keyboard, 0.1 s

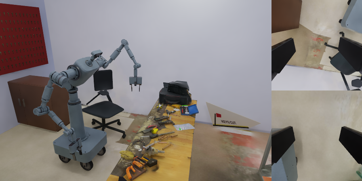R -604 1282 1507, 10 99 -6, -36 -2 -93, 88. L -1 773 2127, 1 100 0, -100 1 5, 88. Base. Camera 867, 0 34 94, 100 0 0

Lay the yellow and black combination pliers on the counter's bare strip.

L> x1 B 5 0 -0.3
